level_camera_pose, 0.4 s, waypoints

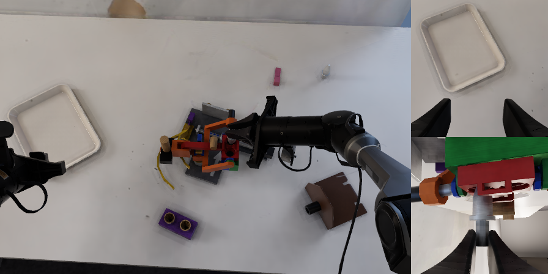R 48 723 355, -83 50 25, -31 -4 -95, 10. L -330 625 250, -9 80 59, 99 3 11, 47. Camera 873, -2 90 43, 100 2 0
R512681339417550525469496405010 L417656312491580559599503511047

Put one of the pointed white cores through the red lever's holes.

R512683339417550525470497405000 L417656312491580559599503511046
